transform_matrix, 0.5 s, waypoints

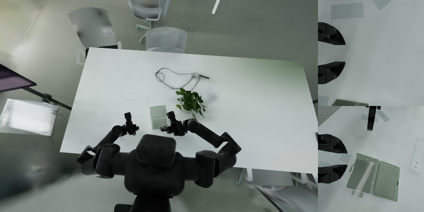R 251 -35 191, 11 45 -88, 47 -81 -36, 27. L 237 222 81, 9 2 -100, 34 -94 1, 40. Camera 67 -8 1360, 31 2 -95, 7 -100 0
right matrix: 0.877 0.467 0.114 0.251 0.372 -0.810 0.454 -0.035 0.304 -0.355 -0.884 0.191; gripper: 0.027
left matrix: 0.935 0.343 0.092 0.237 0.343 -0.939 0.019 0.222 0.092 0.014 -0.996 0.081; gripper: 0.040

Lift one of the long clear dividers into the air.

right matrix: 0.931 0.293 0.216 0.261 0.113 -0.796 0.595 0.020 0.346 -0.530 -0.775 0.198; gripper: 0.026
left matrix: 0.886 0.464 0.004 0.161 0.464 -0.886 0.002 0.343 0.005 0.000 -1.000 0.069; gripper: 0.058
